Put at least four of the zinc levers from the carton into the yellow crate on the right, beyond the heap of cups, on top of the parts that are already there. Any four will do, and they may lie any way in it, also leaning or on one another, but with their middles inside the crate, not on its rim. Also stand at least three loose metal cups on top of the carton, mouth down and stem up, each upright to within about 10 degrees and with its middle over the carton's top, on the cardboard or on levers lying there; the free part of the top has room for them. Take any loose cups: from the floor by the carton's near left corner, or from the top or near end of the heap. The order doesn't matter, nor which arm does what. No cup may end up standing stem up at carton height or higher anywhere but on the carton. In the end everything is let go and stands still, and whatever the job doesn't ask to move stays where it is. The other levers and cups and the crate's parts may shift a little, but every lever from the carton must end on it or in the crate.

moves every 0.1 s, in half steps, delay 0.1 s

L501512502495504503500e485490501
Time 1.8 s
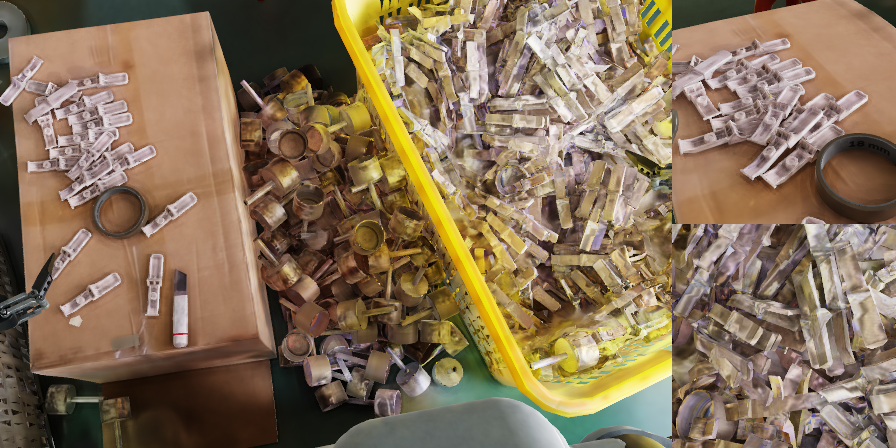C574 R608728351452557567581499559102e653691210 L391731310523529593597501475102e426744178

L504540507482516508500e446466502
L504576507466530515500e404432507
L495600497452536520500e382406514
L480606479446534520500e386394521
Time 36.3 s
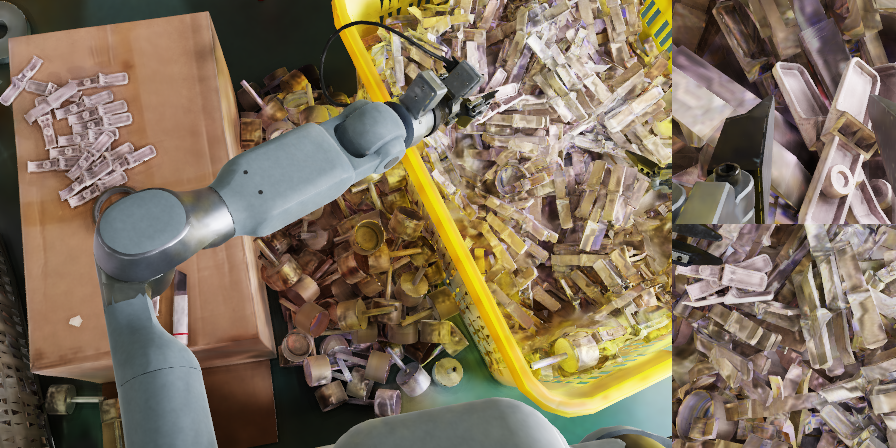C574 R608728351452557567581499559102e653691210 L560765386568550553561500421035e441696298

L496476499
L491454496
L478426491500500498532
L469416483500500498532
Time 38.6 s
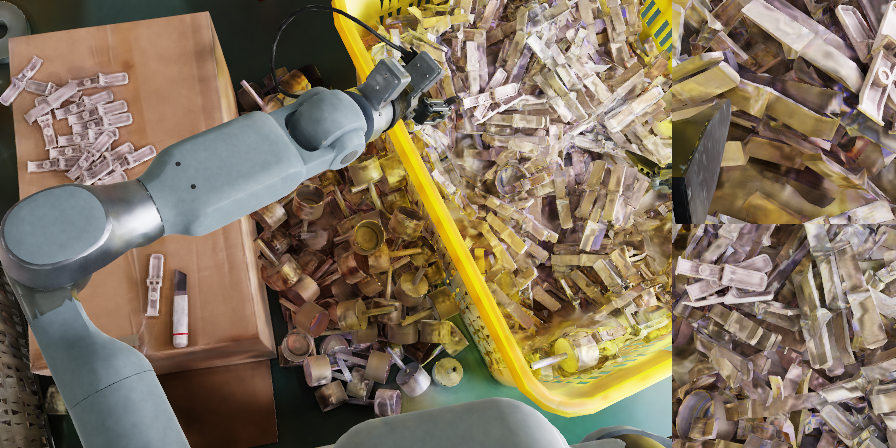C574 R608728351452557567581499559102e653691210 L534751379557563553565506424067e423672291

L295514465488476534500e452374440
L273506450484470533500e452372423
L259500434483464531500e454378407
L258494411482458525500e457388394
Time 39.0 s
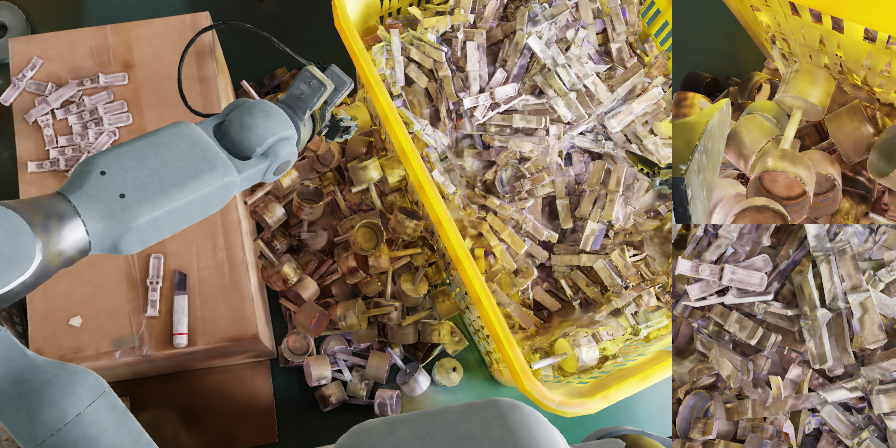C574 R608728351452557567581499559102e653691210 L492753370530579554576515437067e413648278

L267490389479454520500e459400382
L292490368476452513500e463416376
L328492356478452505500e467436375
L363498347480456497500e469452376
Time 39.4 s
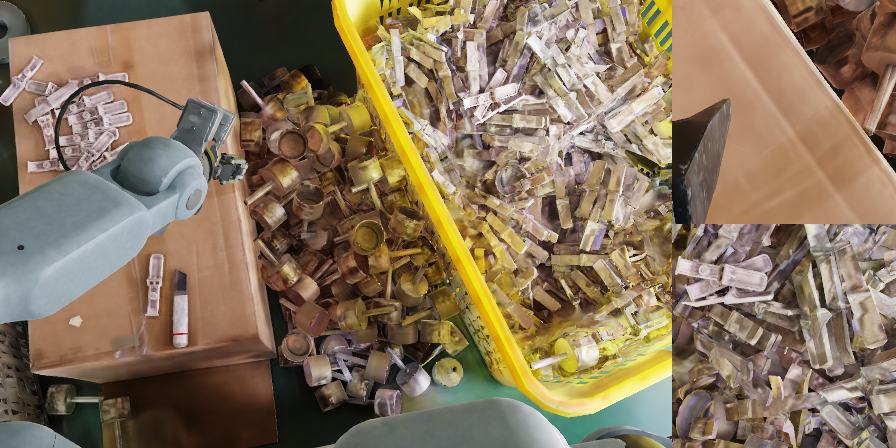C574 R608728351452557567581499559102e653691210 L448751346503589546592515463067e405629256

L401504350479460493500e476466384
L436508360480464489500e478480399
L466508379484470488500e483490412
L486508400488476489500e486498429
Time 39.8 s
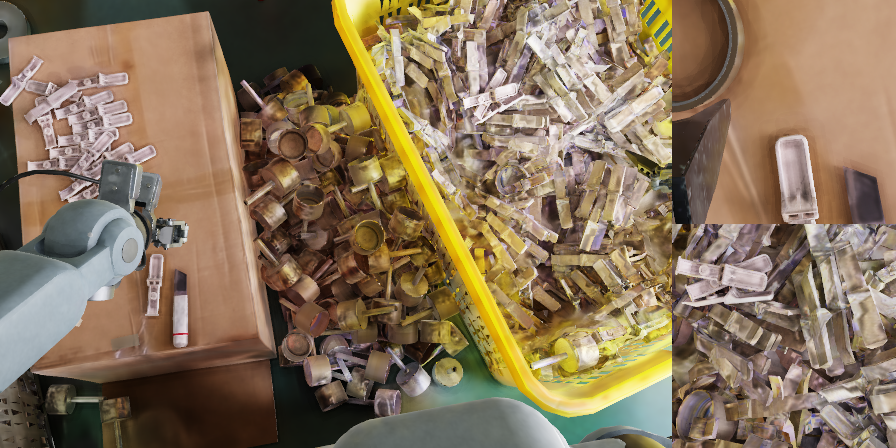C574 R608728351452557567581499559102e653691210 L430752316498595532599506489067e400623234

L498506428490482491500e489502448
L500504457493490494500e495502470
L500500484e499498485
L499500496
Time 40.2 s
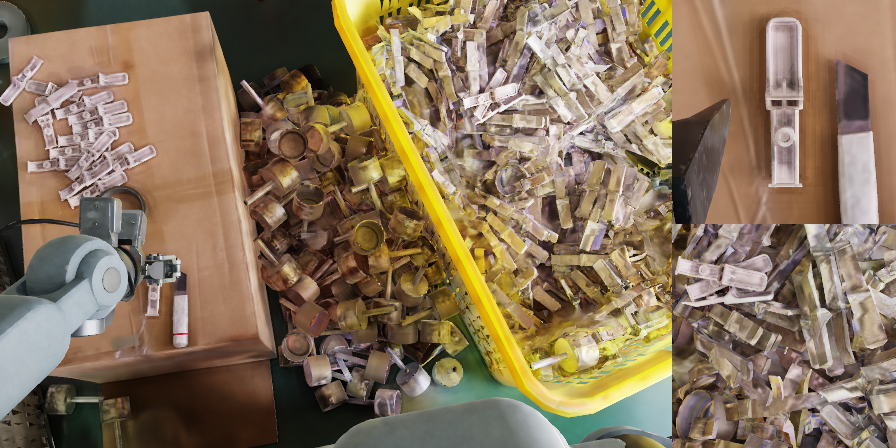C574 R608728351452557567581499559102e653691210 L430753303500597526600500499067e398623225

hold
hold
hold
L494514499500500500468
L490528498500500500468
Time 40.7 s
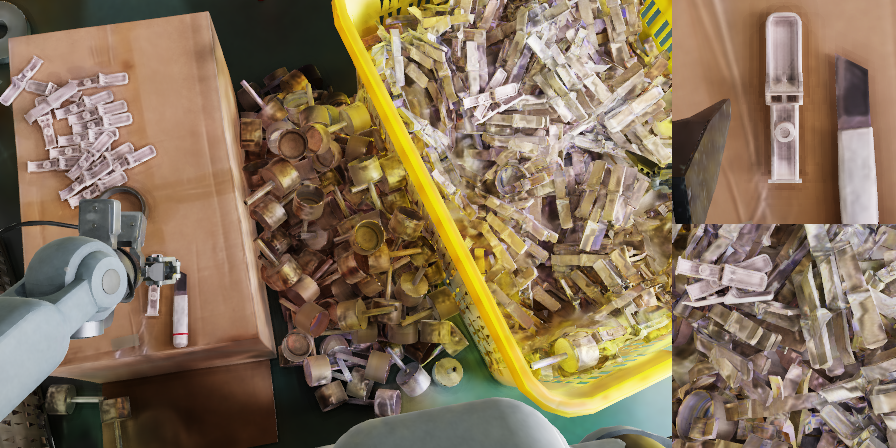C574 R608728351452557567581499559102e653691210 L430754303500597526600500499063e398624225

L487548493500500500478
L483556492500500500494
L486558489e489522528
L490556491e491522531
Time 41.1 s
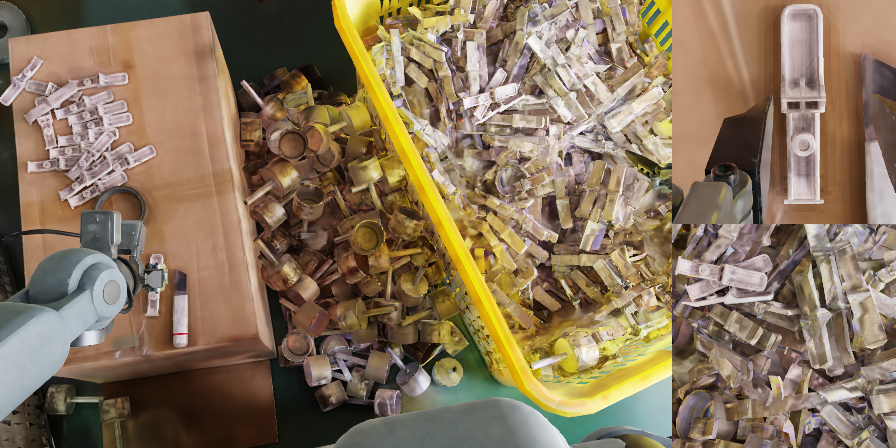C574 R608728351452557567581499559102e653691210 L427763303500596527600500499036e395628228

L493548494
L497542495
L498526501
L498518500
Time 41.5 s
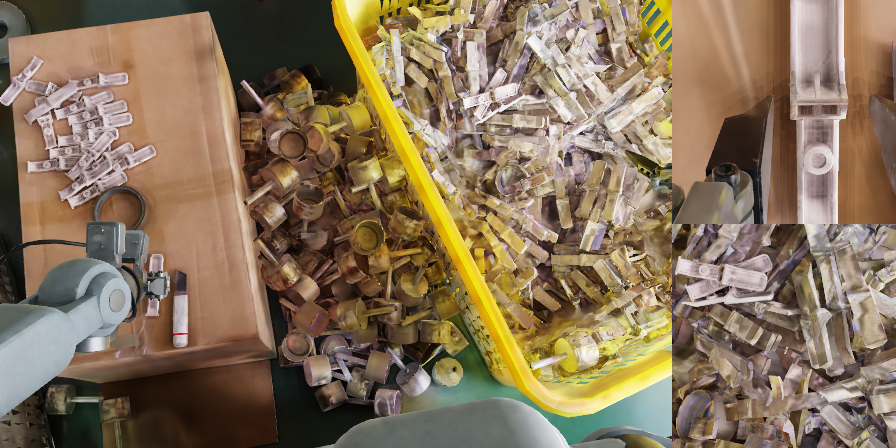C574 R608728351452557567581499559102e653691210 L426772301501597526600500499036e393632233

L497506503500500500465e490514498
L498502501500500500465e491512494
L498500501500500500477
L498500501500500500480
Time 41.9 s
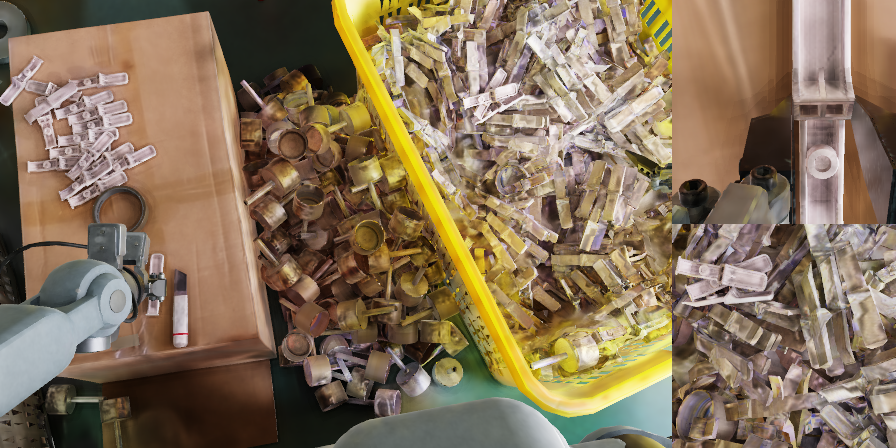C574 R608728351452557567581499559102e653691210 L426773301501597526600499499021e392635233

L498500501502500500480
L498500501502500500480
L500482500
L502462500
